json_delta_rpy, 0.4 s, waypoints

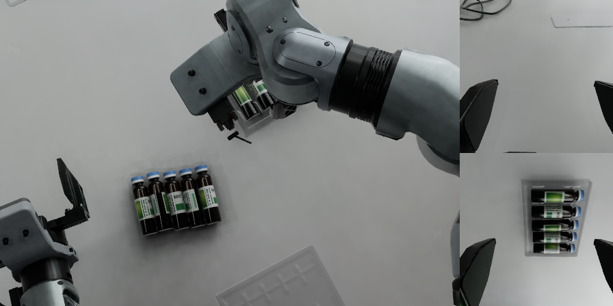R 341 -121 112, -1 -1 -100, 100 5 -1, 81. L 358 155 71, 94 -10 -32, -10 -99 3, 82. Camera 153 8 848, 17 -8 -98, -44 -90 0

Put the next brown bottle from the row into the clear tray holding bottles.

{"right": {"position": {"x": -1.3, "y": 0.7, "z": -2.5}, "rotation": {"roll": 0.3, "pitch": 0.3, "yaw": 0.1}, "grip": 1.00}, "left": {"position": {"x": 0.0, "y": 0.0, "z": -0.1}}}
